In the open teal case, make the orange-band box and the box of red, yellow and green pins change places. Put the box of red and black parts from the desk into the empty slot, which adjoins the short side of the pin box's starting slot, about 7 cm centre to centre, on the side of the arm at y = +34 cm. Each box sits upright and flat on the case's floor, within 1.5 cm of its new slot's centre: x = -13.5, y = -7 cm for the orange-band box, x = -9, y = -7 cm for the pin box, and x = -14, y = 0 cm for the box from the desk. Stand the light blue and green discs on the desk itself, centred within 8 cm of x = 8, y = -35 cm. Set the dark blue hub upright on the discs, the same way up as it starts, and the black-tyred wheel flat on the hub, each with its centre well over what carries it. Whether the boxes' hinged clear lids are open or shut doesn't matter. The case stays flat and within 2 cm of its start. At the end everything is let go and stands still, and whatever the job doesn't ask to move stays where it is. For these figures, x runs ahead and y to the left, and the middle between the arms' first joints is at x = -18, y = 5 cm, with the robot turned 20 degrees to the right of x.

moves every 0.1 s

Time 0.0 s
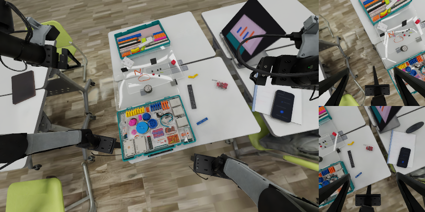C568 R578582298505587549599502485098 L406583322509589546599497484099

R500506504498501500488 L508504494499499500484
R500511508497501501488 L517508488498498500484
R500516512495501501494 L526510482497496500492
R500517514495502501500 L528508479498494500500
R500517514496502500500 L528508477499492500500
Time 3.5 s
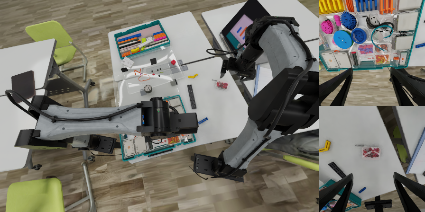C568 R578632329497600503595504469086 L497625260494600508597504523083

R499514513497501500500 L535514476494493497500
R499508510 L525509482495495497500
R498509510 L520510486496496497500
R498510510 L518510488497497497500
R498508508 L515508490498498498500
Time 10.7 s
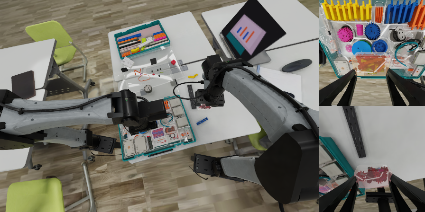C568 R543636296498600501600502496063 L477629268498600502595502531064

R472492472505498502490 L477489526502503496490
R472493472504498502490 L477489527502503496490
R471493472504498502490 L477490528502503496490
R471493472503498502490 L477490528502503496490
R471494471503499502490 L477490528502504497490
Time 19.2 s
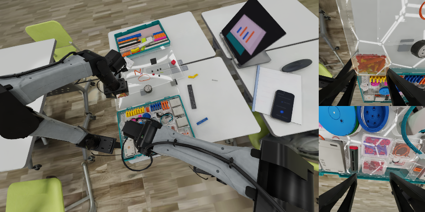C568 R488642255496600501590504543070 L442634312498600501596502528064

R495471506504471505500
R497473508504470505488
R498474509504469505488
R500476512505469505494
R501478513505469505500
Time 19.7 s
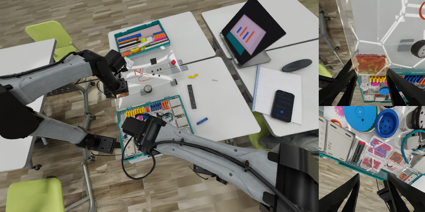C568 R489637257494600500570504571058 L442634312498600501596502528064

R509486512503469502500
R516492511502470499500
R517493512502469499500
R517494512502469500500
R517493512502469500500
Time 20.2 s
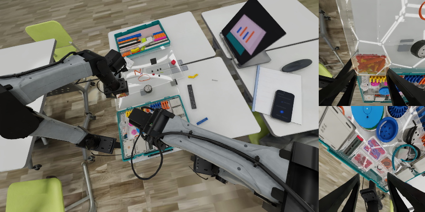C568 R494636262495600499543503590058 L442634312498600501596502528064

R517493512502468500500
R516493511502468500500
R516494511502468500500
R516494510502468500500
R515495509502468500500
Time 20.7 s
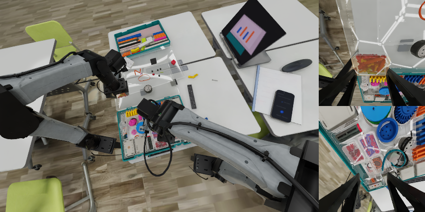C568 R499636267495600499509502600058 L442634312498600501596502528064

R514496508502468500500
R512497507502469500500
R512499507502473500500
R512501507502478500500
R509505505501485500500
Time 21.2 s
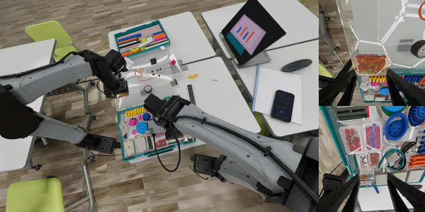C568 R503638270498600498479502598058 L442634312498600501596502528064

R506507504500490500500
R504508502500494499500
R504508501499496499500
R504509500498498498500
R504510500498498498500
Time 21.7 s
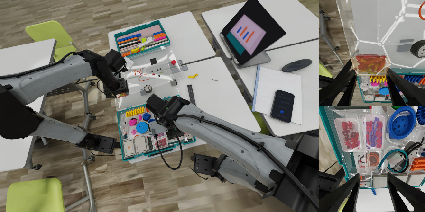C568 R504641271499600497474502597058 L442634312498600501596502528064

R504510500
R504509500
R504505500
R503502500
R503501501
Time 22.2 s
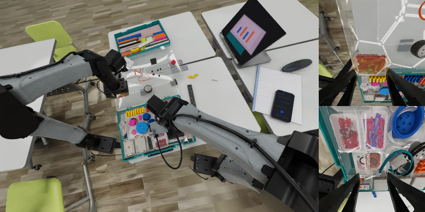C568 R504643271500600497474503596058 L442634312498600501596502528064

R503501501
R503501500
hold
hold
hold
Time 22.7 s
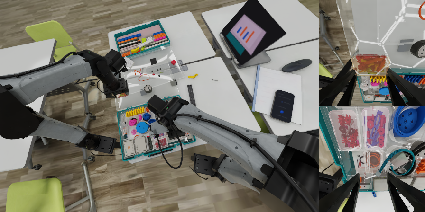C568 R505644271500600496473503596058 L442634312498600501596502528064

hold
hold
R501506500499501500500
R503513500
R503512499
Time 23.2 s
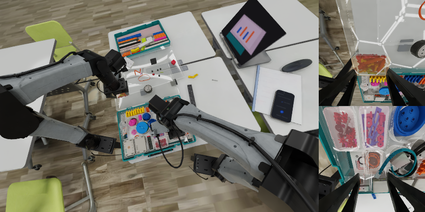C568 R506646271500600497473503596058 L442634312498600501596502528064

R503513498
R501511499
R501512499
R501510498
R500509498
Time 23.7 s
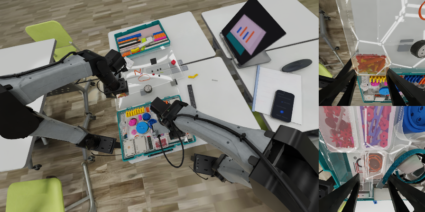C568 R506650271500600497473503596058 L442634312498600501596502528064

R500509499
R499509500
R499509499
R499506499
R500503498
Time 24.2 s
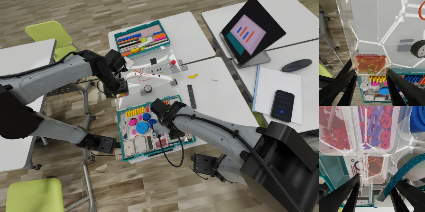C568 R506653272500600496473504596058 L442634312498600501596502528064

hold
hold
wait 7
R499500500500500500460
R499500500500500500460
R499500500500500500460
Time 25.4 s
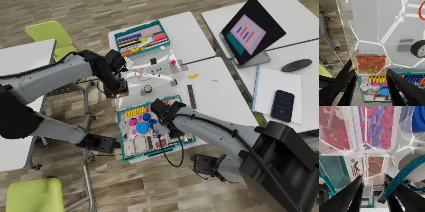C568 R506653271500600496473504596043 L442634312498600501596502528064

R499500500500500500460
R500500500500500500460
R495487504503500503490
R490473509506500506490
R490467509506500506490
R490462510506501506490
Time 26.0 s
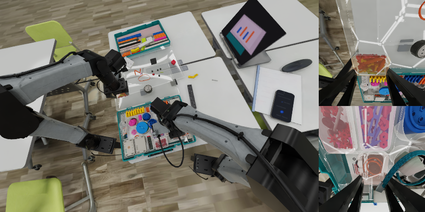C568 R506650272499600497473503596043 L442634312498600501596502528064

R493463504505501505490
R497465498504500505490
R502473488504500504490
R504479483504500504490
R506487481502501503490
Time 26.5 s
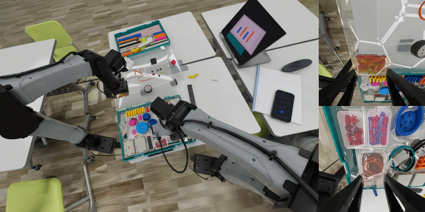C568 R507641268497600499472500596043 L442634312498600501596502528064

R511496480
R510501482500501500490
R508501484500501499490
R504498490
R501500495
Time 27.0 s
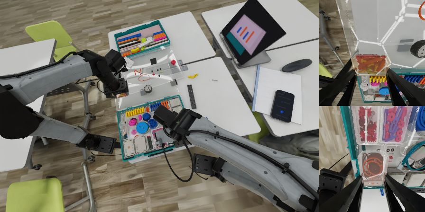C568 R510643262499600497472502596043 L442634312498600501596502528064

R501501498500501500490
R501503498
R499505499
R499507499500501499490
R499508499
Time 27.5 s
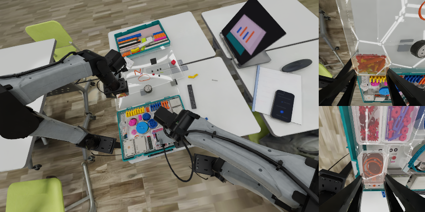C568 R511645262500600496473504596043 L442634312498600501596502528064

R499504499
hold
hold
hold
hold
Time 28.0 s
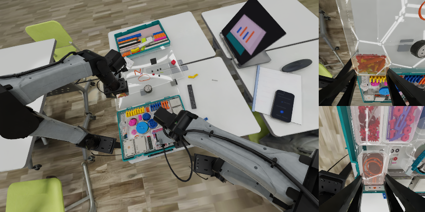C568 R511646261500600496473504596043 L442634312498600501596502528064

hold
hold
hold
hold
R500501501
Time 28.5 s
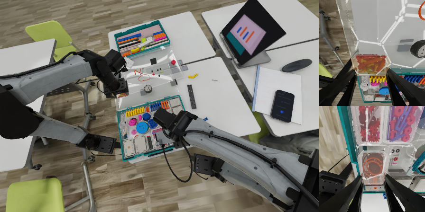C568 R511647261500600496474504596043 L442634312498600501596502528064

R500502500
R501504499
R501506498
R501507499
R501508499
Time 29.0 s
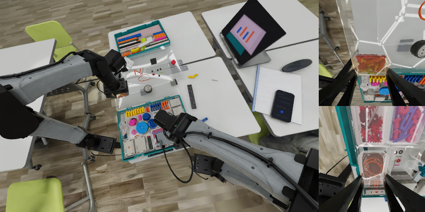C568 R511649261500600496473503596043 L442634312498600501596502528064

R500508501
R499509501
R493504504
R490501504500500500490
R487497507501500502490
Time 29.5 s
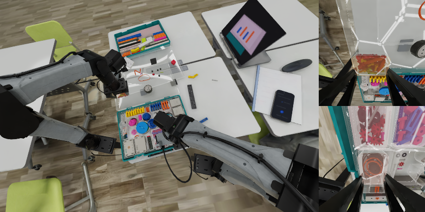C568 R510652260500600496473504596043 L442634312498600501596502528064

R485493509503500503490
R488495506502500502490
R493499504501500501490
R496501502500500500490
R498503501499500499490
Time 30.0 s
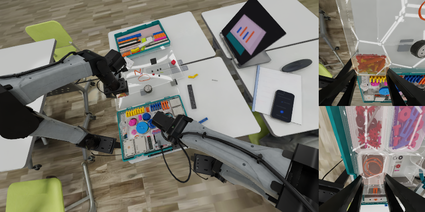C568 R508651261499600497473502596043 L442634312498600501596502528064

R500505499
R501505499499500498490
R501504499
R501504499
R501504499
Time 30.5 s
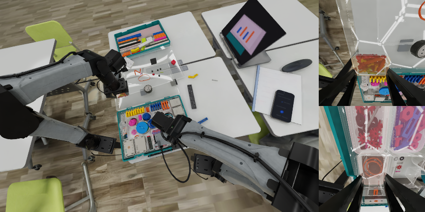C568 R508652261499600497473503596043 L442634312498600501596502528064

R501503499
R501503499
R501502500
hold
hold
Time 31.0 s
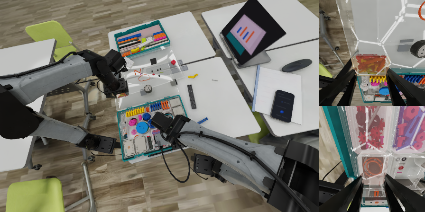C568 R508653260500600496473504596043 L442634312498600501596502528064

hold
hold
R500500501500500500514
R500500501500500500508
R500500501500500500506
hold
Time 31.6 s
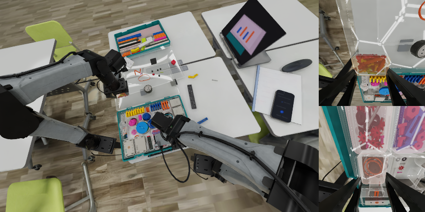C568 R509653260501600496473504596051 L442634312498600501596502528064

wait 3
R496488503502500503500
R492477506504500506500
R492471506504500506500
R491468506504500506500
R493464504503497504500
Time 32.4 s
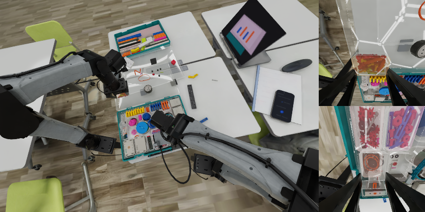C568 R508647261499600497473502596051 L442634312498600501596502528064

R494458503503494504500
R482464508502490502523
R472474511501487501523
R463486513500486500511
R460491512500487499500
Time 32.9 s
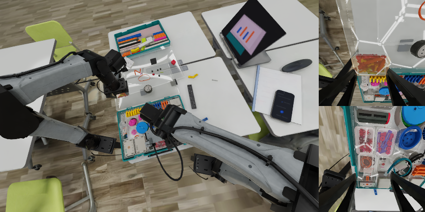C568 R500638264500600497464503593073 L442634312498600501596502528064

R457491512501487501500
R457490512501487502500
R458490512501487502500
R457490512501487501500
R457490511501487501500
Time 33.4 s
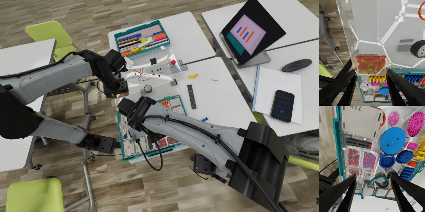C568 R483636270500600497452502588073 L442634312498600501596502528064

R457491511501487501500
R458492510501487501500
R461493509501487501500
R472495506500489501500
R478500505500491501500
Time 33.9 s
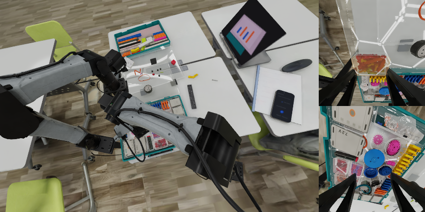C568 R468635275500600498441502581073 L442634312498600501596502528064

R481503503500492501500
R484504501500493501500
R490505498500494500500
R494505497500496500500
R496505497500496500500
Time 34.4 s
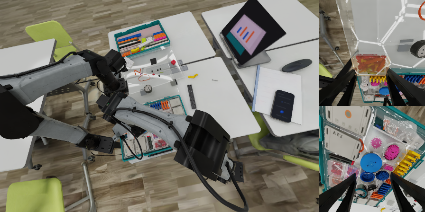C568 R465638276501600497438503579073 L442634312498600501596502528064

R497507497499497500500
R500509496499497499500
R501512495498497498500
R503513494498497497500
R502510494498497498500
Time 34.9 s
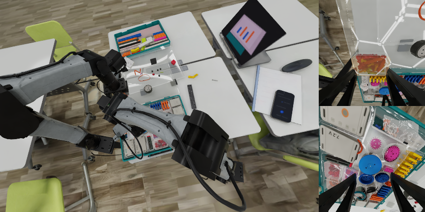C568 R465640276501600497438503578073 L442634312498600501596502528064

R501507495499497498500
R501505495499497499500
R500505495499497499500
R500504495499497499500
R500504495499497499500
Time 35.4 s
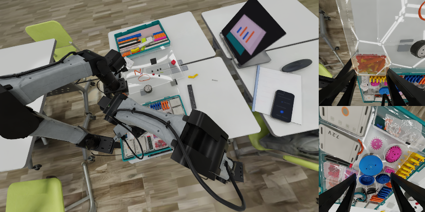C568 R465641275501600497437503578073 L442634312498600501596502528064

R501504496
R501503498
hold
hold
hold
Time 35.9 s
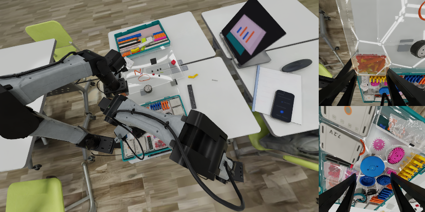C568 R465642275502600496436504577073 L442634312498600501596502528064

hold
R499501498
R500503497501500502500
R501509497
R503510497500500500500
R501506499
R500505499500500500500
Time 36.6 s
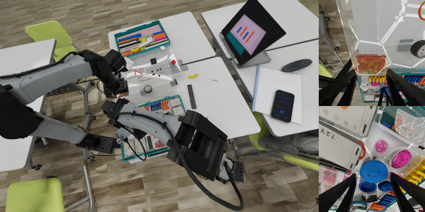C568 R466647274502600497435504576073 L442634312498600501596502528064

R501506499
R500507499
R500508500
R500509500
R500507500
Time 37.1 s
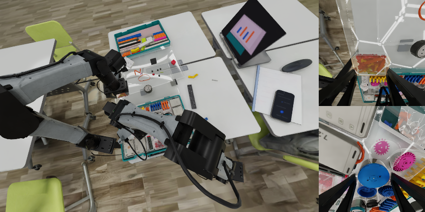C568 R465650274502600497435504576073 L442634312498600501596502528064

R500504500
hold
hold
hold
hold
R500500500500500500460
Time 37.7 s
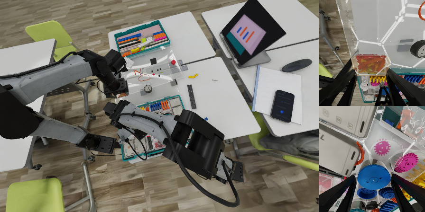C568 R465650274502600496435504576063 L442634312498600501596502528064

R500500500500500500460
R500500499500500500460
R500500499500500500460
R500500500500500500460
R496487502501500502490
R492474504502500505490
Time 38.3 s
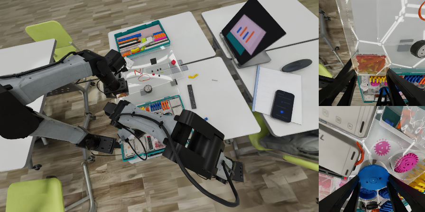C568 R466650274502600496435504576054 L442634312498600501596502528064

R491463504503500507490
R490454505504500508490
R492445504504502508490
R492439504504504509490
R498438507504507509490
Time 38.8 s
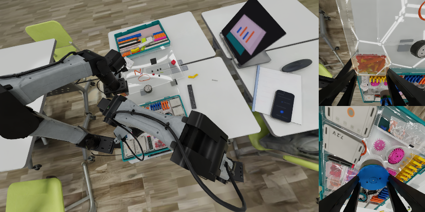C568 R465640274502600496436504576054 L442634312498600501596502528064

R504441510504509508490
R517457516503511507490
R527471521503511506490
R538483524502512504490
R543491522501511502490
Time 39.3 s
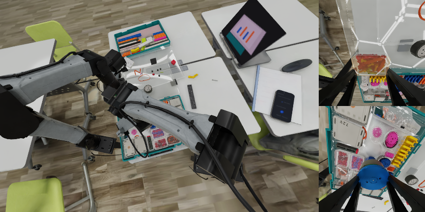C568 R475631278500600497444502583054 L442634312498600501596502528064

R540492522502509503490
R539490522502508503490
R538488522503507503490 L505493493502500499490
R538487523503506503490 L511486486505500497490
R538488523503506503490 L516487475504500497490
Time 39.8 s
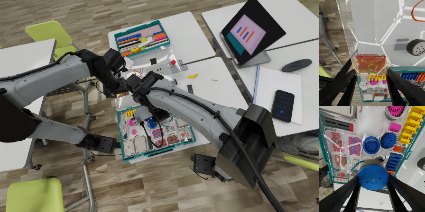C568 R491632286501600496454504589054 L444631311501600505596498528064

R538488523503506503490 L519493464
R538489522503506503490 L518503458497498502490
R538489522504506503490 L517506457496497503490
R539489522504506503490 L517505458496496502490
R539489521504505503490 L517504460498496502490
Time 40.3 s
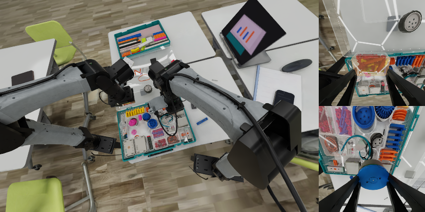C568 R506633295500600497463503593054 L454629297503600506597496525064

R539490522504505502490 L519502461498495501490
R538491521503505502490 L519501462498495501490
R538495522502505501490 L520504463498495502490
R538499523501505501490 L522506464497495503490
R537500524502505501490 L524507464497495503490
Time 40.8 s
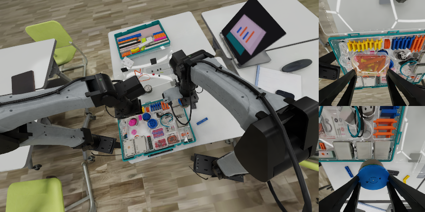C568 R521633303499600497472502596054 L464629282503600504597496525064

R537501527502505501490 L526506465498495503490
R536501527502505501490 L526503465499495502490
R536499529502505501490 L525501465499495502490
R536496532503506501490 L525502466499495502490
R537495532504506501490 L526503466499495502490
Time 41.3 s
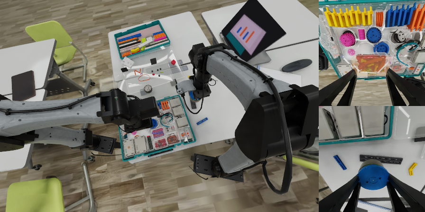C568 R537637312499600495481504598054 L475629267503600503597497526064

R536497529504506501490 L527504468499495502490
R536500527504506501490 L528505469499496502490
R529508517502504500490 L531506473499496503490
R523516507499503500490 L533508475500497503490
R514518502 L535510481500497503490
